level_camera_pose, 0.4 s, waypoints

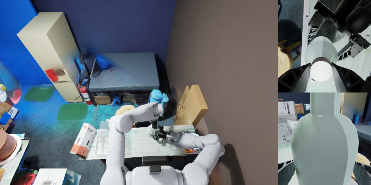R 112 1187 519, -86 25 45, 47 0 88, 72. L 113 1089 518, 0 100 -1, 16 -1 -99, 30. Camera 1257, 0 78 63, 100 0 0
R528797380414525545547500588072 L528772380500600499516499401030

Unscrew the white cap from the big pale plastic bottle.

R529796379414525545547500589083 L528766379507600504523502403015
